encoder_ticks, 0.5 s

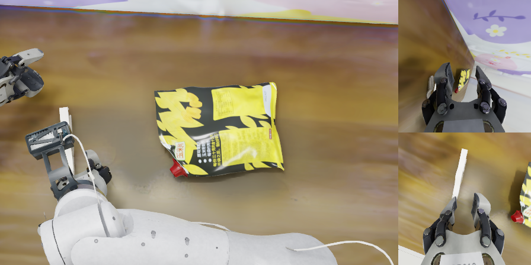R joints -35 -102 14 -83 -69 57 87, 406 206 70, 59 25 -77, 41 -91 2, 34. L joints 0 -26 28 -83 -86 -6 -22, 578 295 119, 70 -58 -42, 33 -27 91, 52. Camera 178 -16 1055, 30 2 -96, 6 -100 0
1646,892,2212,1098,1265,2697,3039,34,2051,1757,2364,1100,1071,1980,1802,52

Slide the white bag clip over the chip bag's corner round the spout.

1561,837,2235,1131,1143,2700,3045,34,2051,1757,2364,1100,1071,1980,1802,52
